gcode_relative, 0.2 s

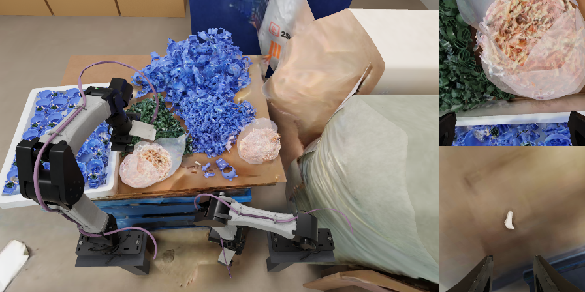R 67 -110 97, 7 -5 -100, 44 90 -1, 31. L 314 260 612, 15 -2 -99, -99 8 -15, 88. Camera -192 -11 1335, 55 -3 -83, -2 -100 3

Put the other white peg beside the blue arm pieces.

T1 G91 G1 X0.1 Y-5.5 Z-13.3 A-0.4 B0.1 C0.3 S32.0
T2 G91 G1 X0.0 Y0.0 Z0.0 A0.0 B0.0 C0.0 S89.4
